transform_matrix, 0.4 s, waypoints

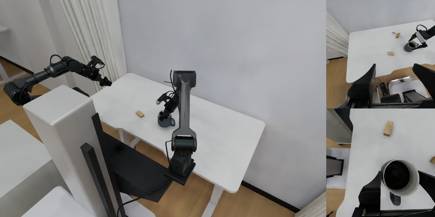R 330 -9 82, -3 45 -89, 100 3 -2, 86. L 159 283 333, 69 -12 -71, -21 -98 -4, 100. Camera -494 -531 943, 65 42 -64, 54 -84 0
right matrix: -0.022 0.999 -0.032 0.330 0.890 0.034 0.454 -0.009 0.455 -0.019 -0.890 0.082; gripper: 0.086
left matrix: 0.693 -0.207 0.691 0.159 -0.176 -0.978 -0.115 0.283 0.699 -0.042 -0.714 0.333; gripper: 0.100

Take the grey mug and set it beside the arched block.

right matrix: -0.113 0.991 -0.076 0.336 0.868 0.135 0.478 0.004 0.484 -0.012 -0.875 0.136; gripper: 0.045
left matrix: 0.585 -0.432 0.687 0.228 -0.381 -0.893 -0.238 0.224 0.716 -0.122 -0.687 0.284
